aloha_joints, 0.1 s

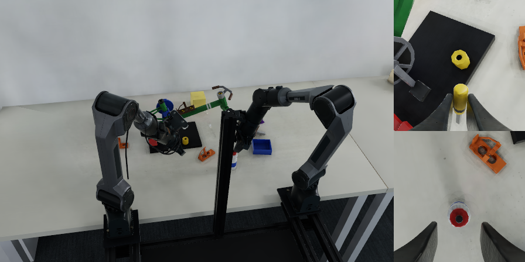R joints 28 81 -43 21 46 -60, 206 -124 120, 8 30 -95, 97 -26 -1, 40. L joints -36 95 -34 -8 -7 36, 301 90 82, 54 -35 -76, -79 -53 -31, 12. Camera -688 184 1000, 74 -13 -66, -16 -99 2
[-0.636, 1.650, -0.593, -0.143, -0.125, 0.624, 0.12, 0.497, 1.409, -0.748, 0.362, 0.796, -1.042, 0.40]

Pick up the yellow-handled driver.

[-0.702, 1.658, -0.556, -0.222, -0.326, 0.473, 0.00, 0.497, 1.409, -0.748, 0.362, 0.796, -1.042, 0.41]
